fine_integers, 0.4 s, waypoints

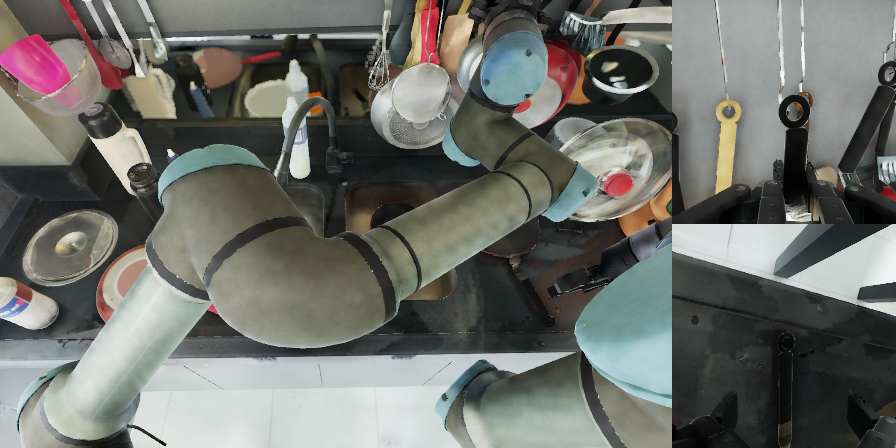R 345 -471 254, 4 26 -96, -22 94 25, 88. L 756 -324 610, 93 -32 -16, -34 -94 -6, 18. Camera 73 3 922, 55 -1 -83, -2 -100 0
34528,-47120,25375,-3281,30334,3951,8756,75587,-32369,60981,22203,-4442,19124,1776

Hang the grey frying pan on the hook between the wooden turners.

34547,-47116,25382,-3212,30219,3931,8760,76548,-32286,60675,22198,-4416,19143,0
